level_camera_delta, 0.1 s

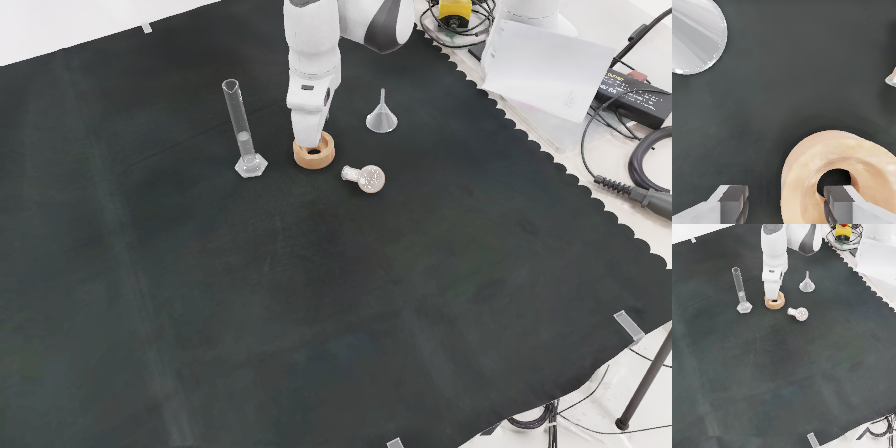R -60 704 756, -1 100 1, -20 0 -98, 43. Camera 748, -3 80 59, 100 4 0

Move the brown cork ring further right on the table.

R493521494499500498501
